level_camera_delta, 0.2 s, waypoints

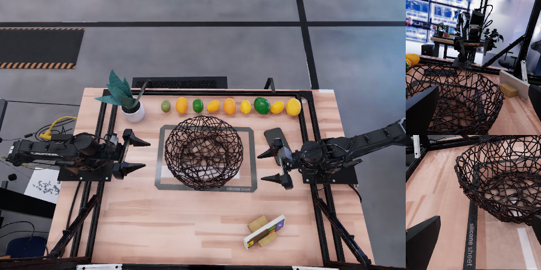R 214 874 263, -90 43 -9, -2 16 99, 80. L -203 824 295, 100 -2 -7, -8 -19 -98, 80. Camera 1038, 0 91 41, 100 0 0

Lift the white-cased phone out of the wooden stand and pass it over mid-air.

R501526353493439449500
